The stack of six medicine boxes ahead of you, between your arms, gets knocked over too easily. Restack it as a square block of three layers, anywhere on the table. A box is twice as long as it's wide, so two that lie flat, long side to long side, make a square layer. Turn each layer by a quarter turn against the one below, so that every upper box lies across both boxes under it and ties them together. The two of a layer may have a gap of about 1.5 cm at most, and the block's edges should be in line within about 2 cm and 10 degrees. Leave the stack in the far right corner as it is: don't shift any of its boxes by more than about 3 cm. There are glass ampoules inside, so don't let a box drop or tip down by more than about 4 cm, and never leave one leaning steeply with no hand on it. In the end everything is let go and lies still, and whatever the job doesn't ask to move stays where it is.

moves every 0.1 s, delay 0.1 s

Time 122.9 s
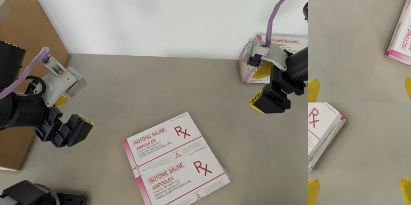C562 R557596306462592507542511590093 L450589291533586539576500435094

R502497505504501498500 L498501499
R503497505504501498500 L498500499
R503497505504501498500
R502497505504501498500
R502497505504501498500
R503497505504501498500
R503497505504501498500
R503497505504501498500
R502497505504501498500
R502497505504501498500
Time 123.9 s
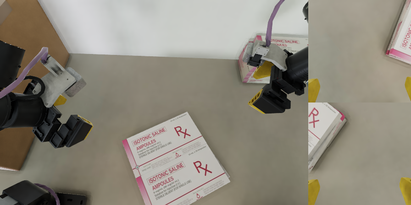C562 R557596306462592507542511590093 L450589291532587538576501435094

R502497505504501498500
R502497505504501498500
R502497505504501498500
R501497505504501499500
R501497505504501499500
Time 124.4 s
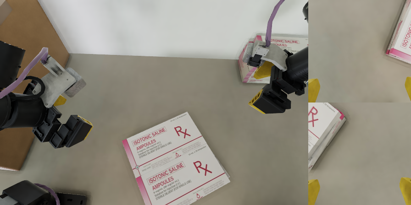C562 R557596306463592507542510590093 L449589291532587538576501435094

R501497505504501499500
R501497505504501499500
R501496505504501499500
R501497505504501499500
R501497504503501499500
R501497504503501499500
R501497504503501499500
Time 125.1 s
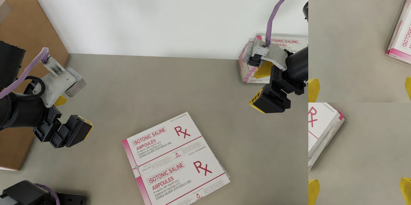C562 R557596306463592507542510590093 L449589291532587538576501435094

done
